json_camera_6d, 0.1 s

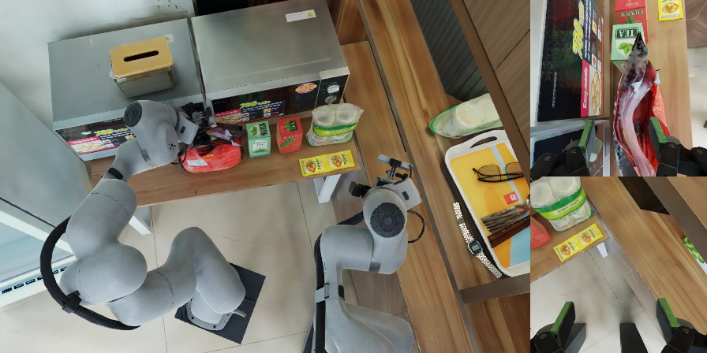R 309 42 1243, 18 -14 97, 95 30 -13, 86. L -179 -159 1472, 49 1 87, 24 96 -14, 60. Camera 1589, 0 -34 -94
{"right": {"position": [0.309, 0.042, 1.243], "rotation": [0.272, -0.944, -0.187, 0.946, 0.298, -0.130], "gripper": 0.086}, "left": {"position": [-0.179, -0.159, 1.472], "rotation": [0.840, -0.279, -0.465, 0.241, 0.960, -0.141], "gripper": 0.060}}

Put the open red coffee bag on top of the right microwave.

{"right": {"position": [0.309, 0.042, 1.243], "rotation": [0.272, -0.944, -0.187, 0.946, 0.298, -0.130], "gripper": 0.086}, "left": {"position": [-0.177, -0.160, 1.476], "rotation": [0.837, -0.276, -0.472, 0.251, 0.961, -0.116], "gripper": 0.020}}
